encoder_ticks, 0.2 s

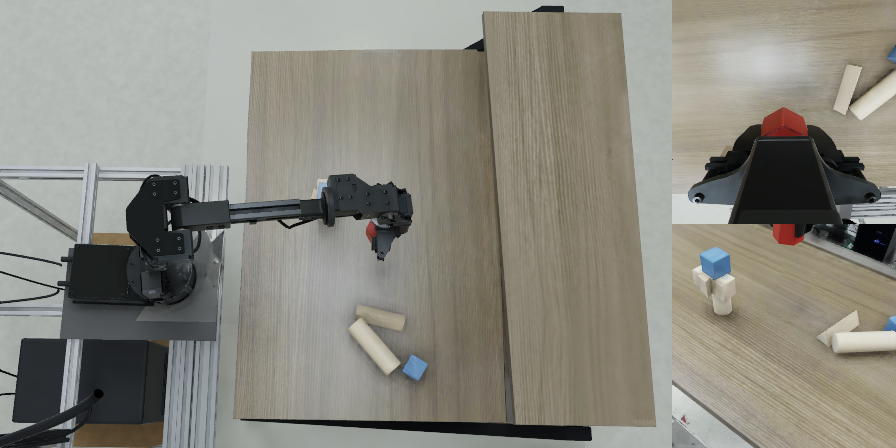R joints 9 9 -2 0 81 10, 337 57 152, 1 0 -100, -2 -100 0, 40. Camera 283 -190 1198, -1 24 -97, 100 4 0
2151,2153,2027,2054,2971,2165,40

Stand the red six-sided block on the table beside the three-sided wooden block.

2096,2211,1968,2055,2976,2109,33
